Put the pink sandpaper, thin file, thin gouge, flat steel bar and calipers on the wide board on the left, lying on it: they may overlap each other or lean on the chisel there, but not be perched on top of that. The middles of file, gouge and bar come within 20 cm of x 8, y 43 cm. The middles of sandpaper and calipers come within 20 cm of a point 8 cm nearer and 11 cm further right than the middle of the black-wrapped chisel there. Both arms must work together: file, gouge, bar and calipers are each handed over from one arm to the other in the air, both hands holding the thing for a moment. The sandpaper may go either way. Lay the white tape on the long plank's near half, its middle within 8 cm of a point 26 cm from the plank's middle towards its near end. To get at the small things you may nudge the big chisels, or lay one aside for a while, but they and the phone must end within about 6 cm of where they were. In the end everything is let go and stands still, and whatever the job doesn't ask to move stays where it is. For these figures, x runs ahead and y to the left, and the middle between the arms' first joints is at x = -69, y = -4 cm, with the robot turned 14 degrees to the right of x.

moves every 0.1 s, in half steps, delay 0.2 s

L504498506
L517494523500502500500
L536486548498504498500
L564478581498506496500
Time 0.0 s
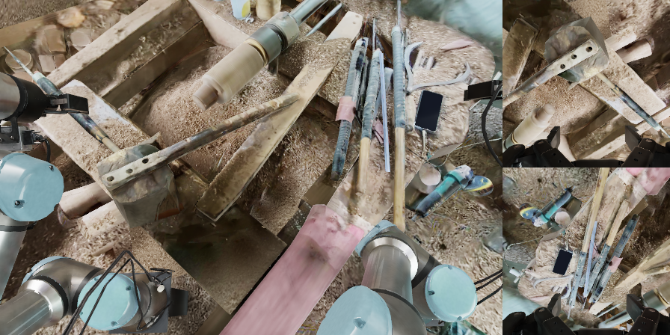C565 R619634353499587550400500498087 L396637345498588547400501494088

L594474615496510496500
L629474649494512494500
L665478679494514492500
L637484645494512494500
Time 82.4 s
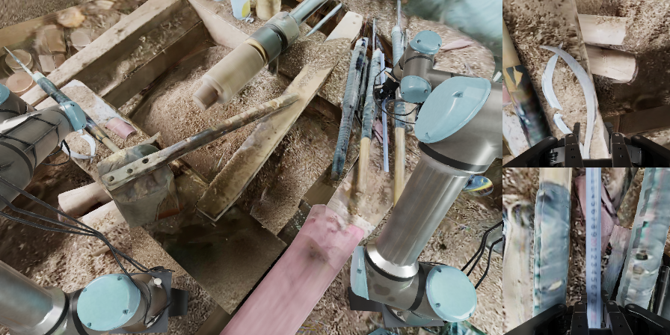C565 R617739425499600508401499511019 L323721380484597520422500438035

R500456504
R500452504
R500456504
R500452502
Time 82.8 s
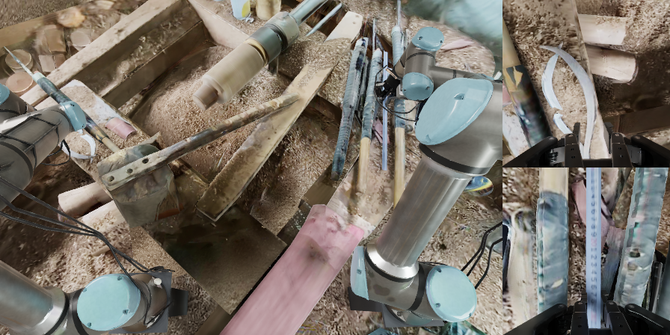C565 R617735425500600508401498515019 L323721380484597520422500438035

R500452502
R500454502
R500452502
R500450502
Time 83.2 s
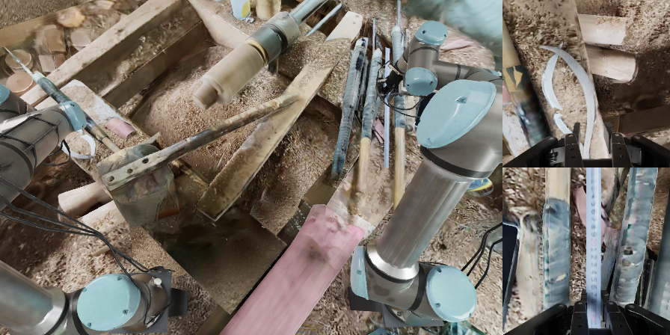C565 R617730425500600508401498515019 L323721380484597520422500438035

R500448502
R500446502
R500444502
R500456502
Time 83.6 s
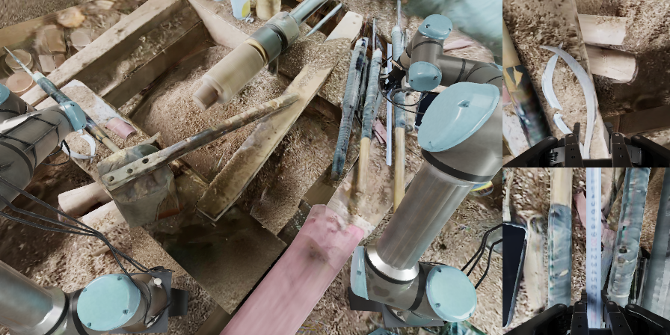C565 R617726425500600508401498515019 L323721380484597520422500438035

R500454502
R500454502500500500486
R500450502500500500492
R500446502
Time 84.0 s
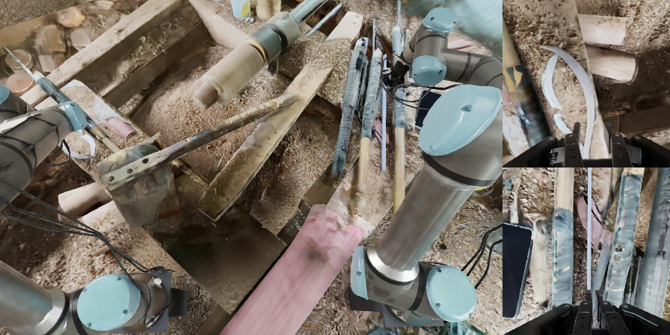C565 R617721425500600508401498515008 L323721380484597520422500438035

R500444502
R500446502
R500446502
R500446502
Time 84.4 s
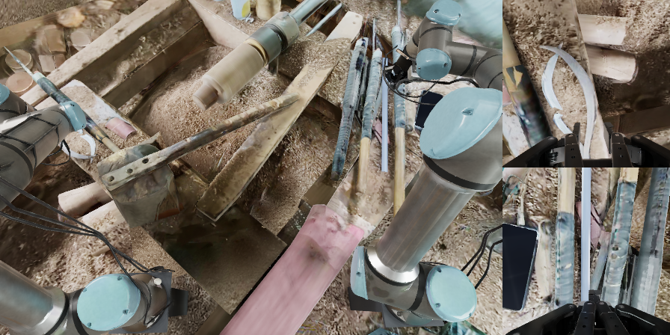C565 R617715425500600508401498515000 L323722380484597520422500438035

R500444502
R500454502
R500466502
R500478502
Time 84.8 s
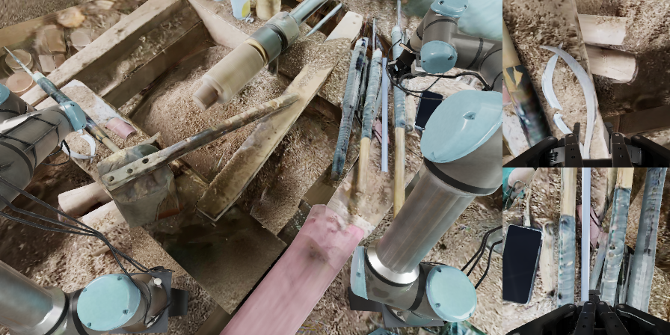C565 R617709425499600508401498515000 L323722380484597520422500438035

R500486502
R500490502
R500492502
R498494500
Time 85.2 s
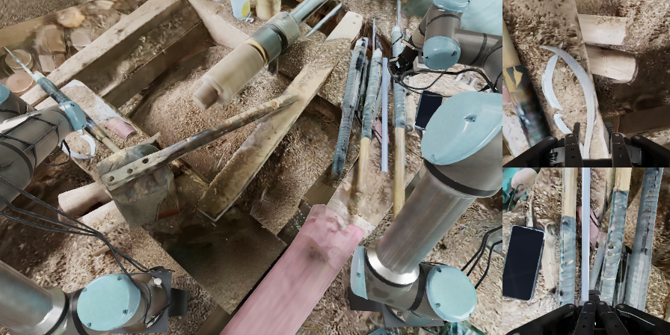C565 R617706426500600508401498515000 L323722380484597520422500438035

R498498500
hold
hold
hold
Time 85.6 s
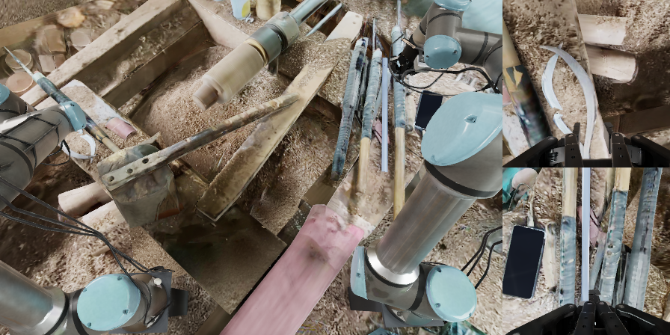C565 R617705426500600508401498515000 L323722380484597520422500438035

hold
R500502500500500500525
R500502500500500500525
R500502500500500500525
R500502500500500500525
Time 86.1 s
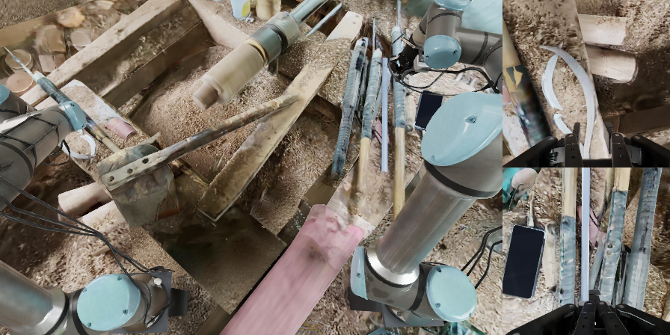C565 R617705426500600508401498515000 L323722380484597520422500438035

R500502500500500500511
hold
hold
hold
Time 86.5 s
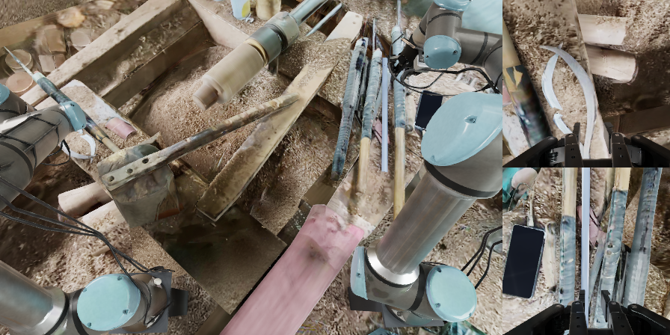C565 R617705426500600508401498515025 L323722380484597520422500438035

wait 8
R505524484498500502500
R515576449496500508500
R521624411493500516500
R521634399493500518500
R516604417495500514500
R509566442497500510500
R506534468
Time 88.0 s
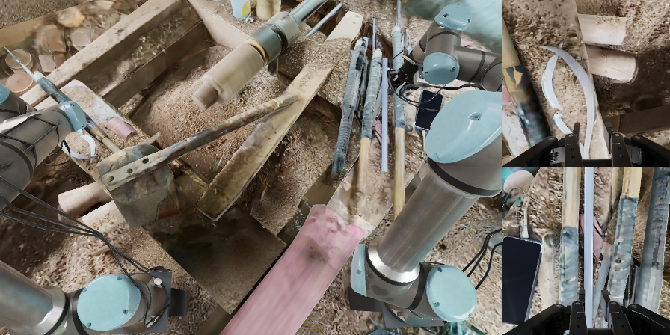C565 R619718418495600505401494515025 L323722380484597520422500438035

R503514484
R502504494
hold
hold
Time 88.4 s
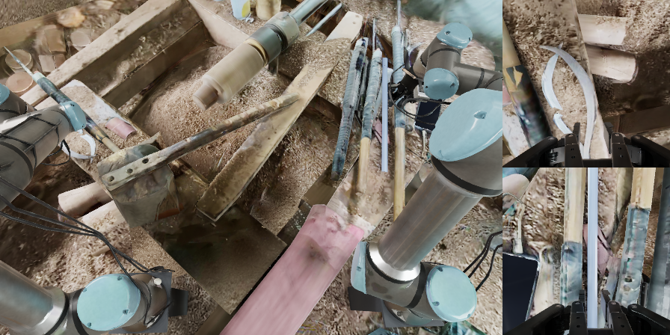C565 R619724412492600504402491515025 L323722380484597520422500438035

hold
R500496500
R500496500
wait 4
R488500497500500498529
R476500497498502498529
R466500494498502498529
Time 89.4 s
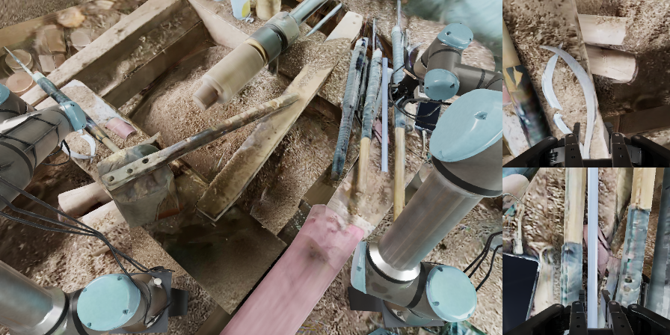C565 R619724412492600505402491515025 L323722380484597520422500438035

R458500494498504496528
R454502492498504496515
R452502492
R450502491
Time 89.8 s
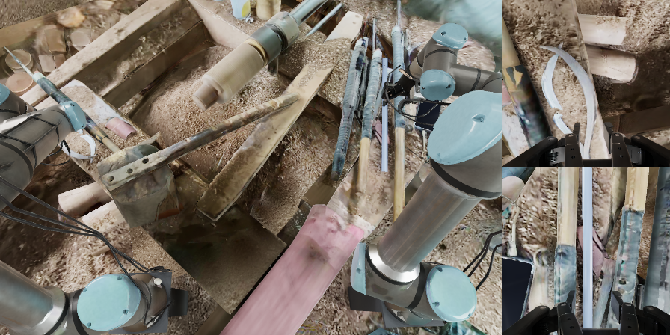C565 R616724412492600504402492516053 L323722380484597520422500438035

R450502491498502498500
R450502491496502498500
R450500491496504496500
R454500492
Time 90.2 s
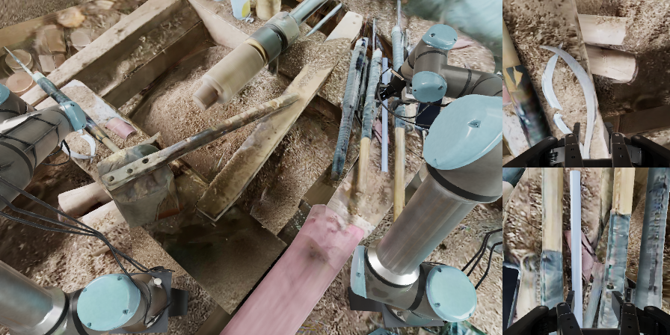C565 R611724411494600504402493517053 L323722380484597520422500438035

R454500492
R452500492
R452502492498504498500
R450502491
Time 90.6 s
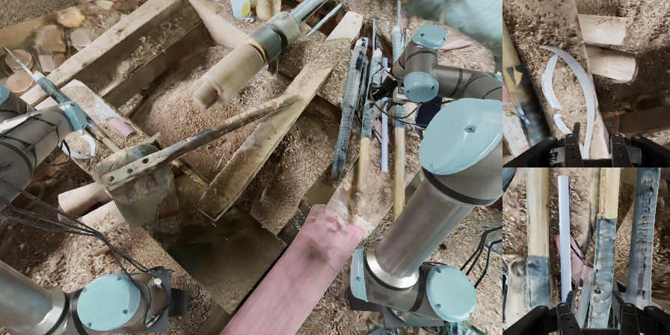C565 R605724410495600503402495519053 L323722380484597520422500438035

R450502491498504496500
R450502491
R450502491
R452502492498504496500
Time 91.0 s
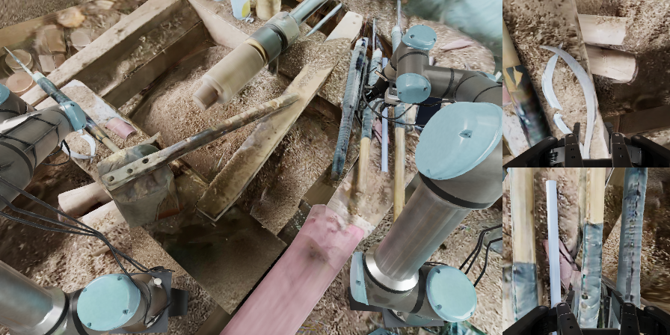C565 R600724409496600502402495520053 L323722380484597520422500438035

R454502492
R458500492
R460500494498502498500
R464500494
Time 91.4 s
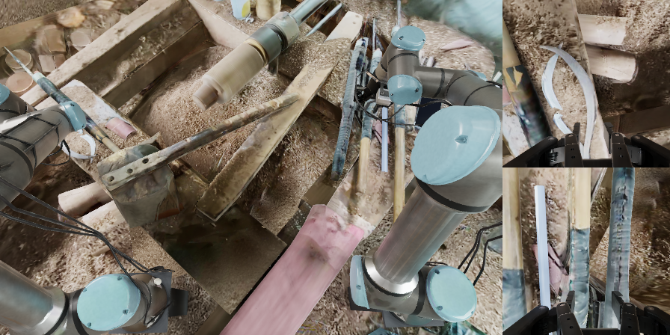C565 R594724408497600502402497521053 L323722380484597520422500438035

R468502494498502498500
R470500496
R474500497
R476502497498502498500
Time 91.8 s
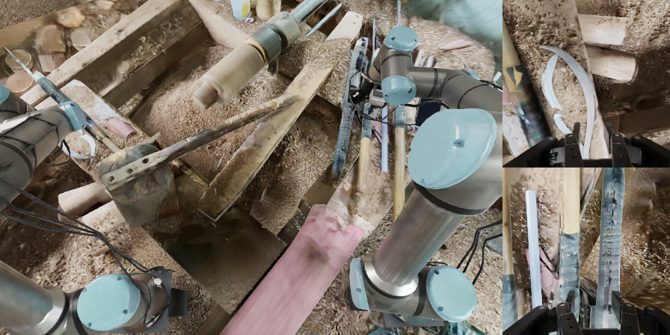C565 R589724407498600501402498522053 L323722380484597520422500438035

R478502497
R480502497
R482502497
R484504497
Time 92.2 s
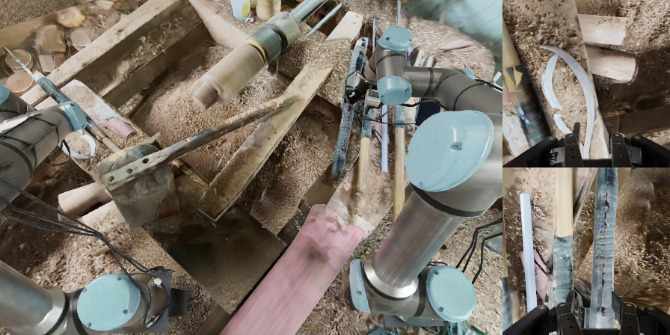C565 R586724407499600501403498523053 L323722380484597520422500438035

R486504497
R488504497498502498500
R488504497
R490504499
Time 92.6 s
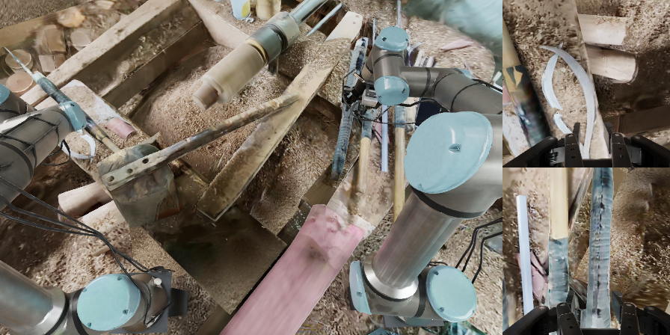C565 R584724406499600501403499523053 L323722380484597520422500438035

R490504499
R490504499
R490502499
R492502500
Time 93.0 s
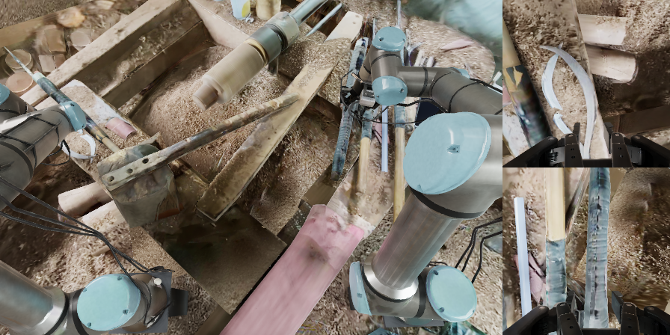C565 R583724406500600501403499524053 L323722380484597520422500438035

R492502498
R492504498
R492504498
R492504498
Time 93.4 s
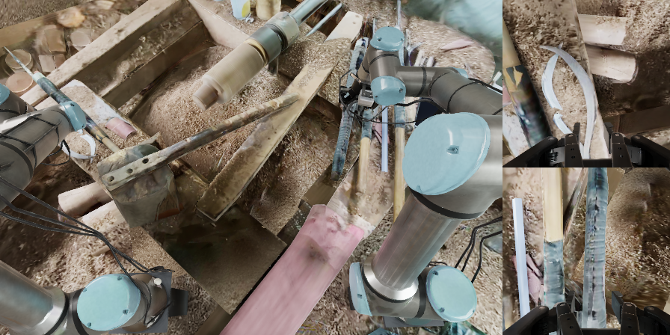C565 R582724406500600500403500524053 L323722380484597520422500438035

R490504497
R492504500
R494504500
R496504500
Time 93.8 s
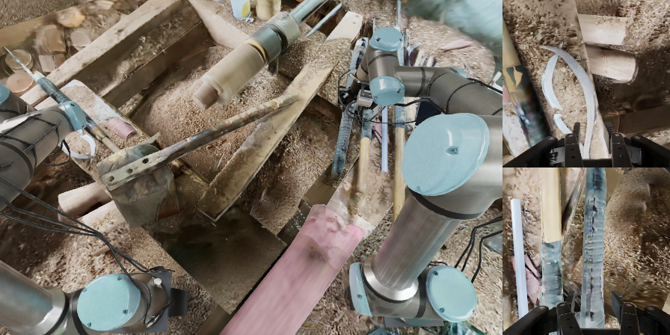C565 R581724406500600500403500524053 L323722380484597520422500438035

hold
hold
hold
hold
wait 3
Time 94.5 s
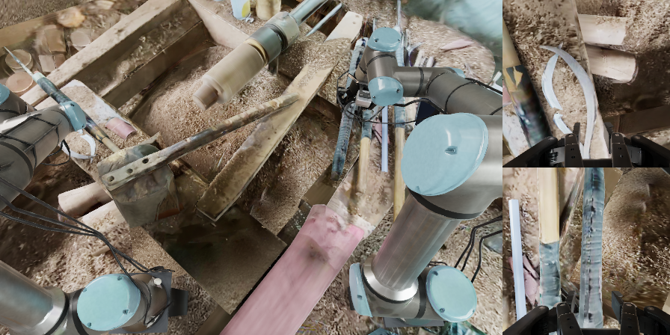C565 R580724406500600500403500524053 L323722380484597520422500438035

hold
R502530500500502500500
R500586500
R500614500500504500500
R500602498
R500572498
R500542498
R500522498
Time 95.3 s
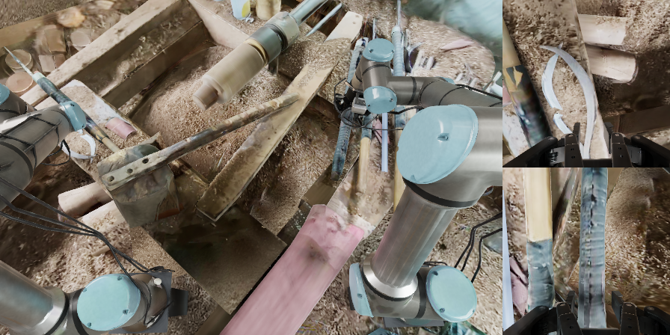C565 R580735406500600500403500525053 L323722380484597520422500438035

R500510498
R500506498
hold
hold
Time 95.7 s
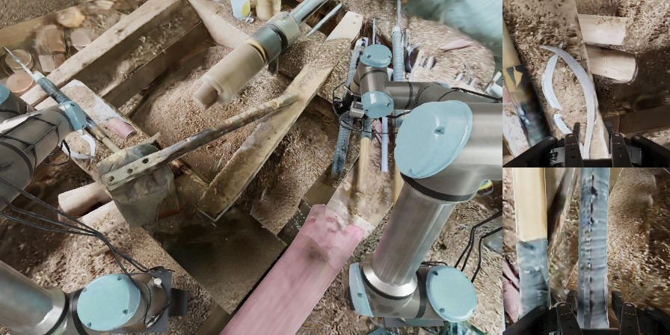C565 R580738406500600500403500525053 L323722380484597520422500438035

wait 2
R500500500
R500502500
R500504500
R500506500
R500508500
R500506500
R500504500
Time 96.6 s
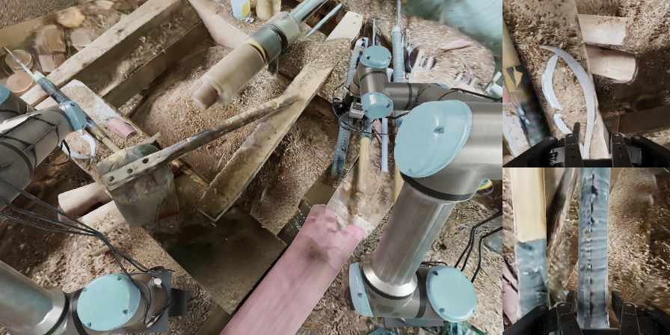C565 R580739406500600500403500525053 L323721380484597520422500438035

R500502500500500500460
R500502500500500500460
R500500500500500500460
hold
